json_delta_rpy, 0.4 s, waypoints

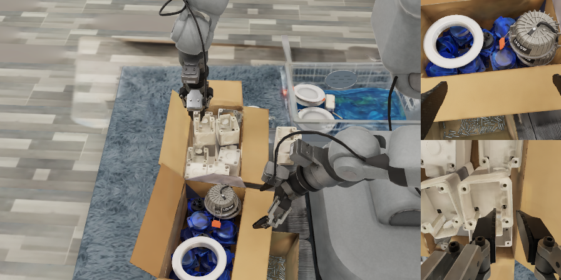R 467 -114 207, 2 -7 -100, 100 3 2, 23. L 296 217 245, 55 -8 -83, -15 -99 -1, 100. Camera 352 844 1160, 5 -68 -74, -100 -7 -1

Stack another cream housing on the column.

{"right": {"position": {"x": 7.7, "y": 1.8, "z": -7.0}, "rotation": {"roll": -0.1, "pitch": 0.3, "yaw": 3.4}, "grip": 0.24}}
